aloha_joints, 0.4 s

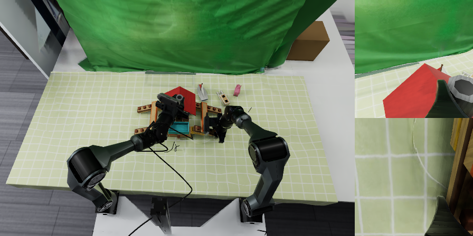R joints 16 109 -65 15 48 -85, 329 -167 21, 0 16 -99, 100 3 0, 31. L joints -49 96 -57 -57 -31 47, 396 14 219, 90 -35 -26, -36 -93 0, 32. Camera -83 -6 977, 45 3 -89, 5 -100 0
[-0.847, 1.672, -0.994, -0.994, -0.548, 0.822, 0.32, 0.275, 1.899, -1.139, 0.257, 0.833, -1.488, 0.31]

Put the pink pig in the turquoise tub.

[-0.844, 1.659, -0.997, -1.012, -0.539, 0.845, 0.45, 0.274, 1.893, -1.143, 0.254, 0.845, -1.485, 0.46]
